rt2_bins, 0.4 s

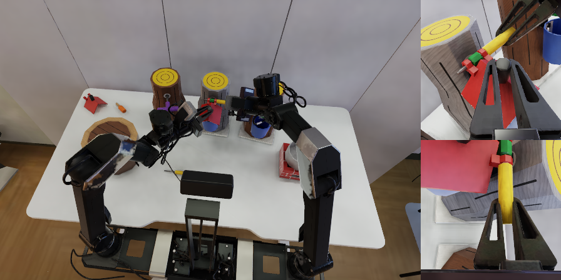R 439 -37 206, 49 70 -52, 76 -5 65, 12. L 392 30 212, 70 -72 0, -70 -68 -24, 14. Camera -154 -17 865, 55 4 -83, 10 -99 3

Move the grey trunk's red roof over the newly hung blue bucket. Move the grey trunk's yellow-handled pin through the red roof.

0 128 109 128 127 128 129 255 127 127 126 130 130 126 255
